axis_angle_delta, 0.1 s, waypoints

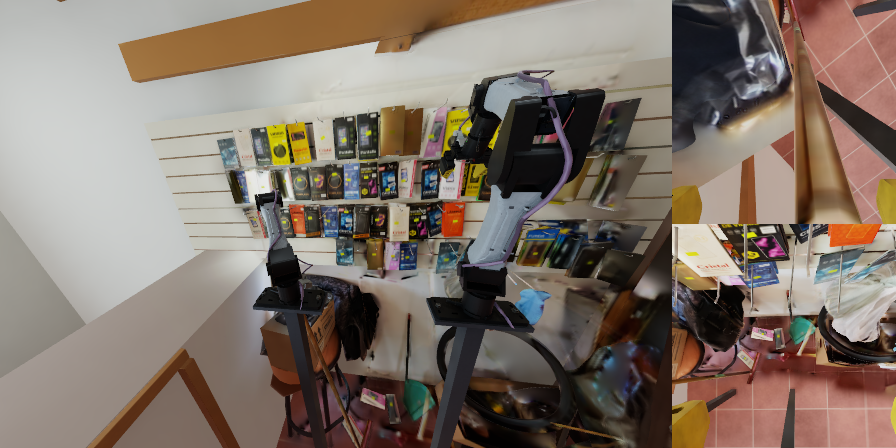R 275 -283 568, 53 1 -85, 1 -100 -1, 82. L 208 346 27, 0 -19 -98, -57 -81 15, 76. Camera -416 12 672, 91 18 -36, 16 -98 -7

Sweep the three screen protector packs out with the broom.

right position: 0.1 -0.3 0.2; rotation: 0.11 0.88 0.46 2.7; gripper: 8.3
left position: -0.6 -1.2 -1.3; rotation: -0.81 0.57 0.13 2.7; gripper: 7.5
